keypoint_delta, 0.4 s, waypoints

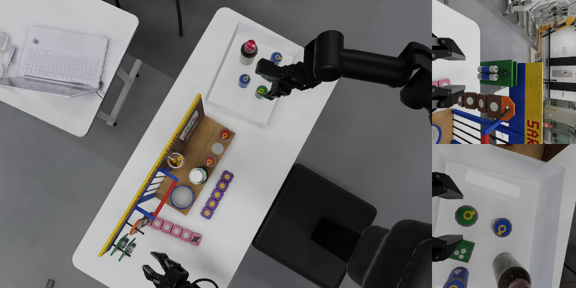R 198 1050 309, -33 94 9, 27 0 96, 56. L -197 925 -277, -77 45 45, 51 -1 86, 40. Camera 1151, 0 100 9, 100 0 0

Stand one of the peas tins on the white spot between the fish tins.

R486558502500500504498500495 L500500500502500504498500496
